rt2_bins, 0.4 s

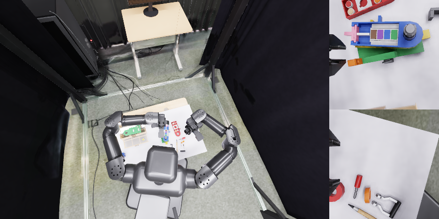R 350 -222 139, -7 -4 -100, -59 81 1, 49. L 393 31 147, 11 1 -99, -8 100 0, 15. Camera 66 -6 1294, 38 2 -92, 8 -100 2

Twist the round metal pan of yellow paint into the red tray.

0 133 127 132 133 118 129 134 120 139 132 127 130 132 218
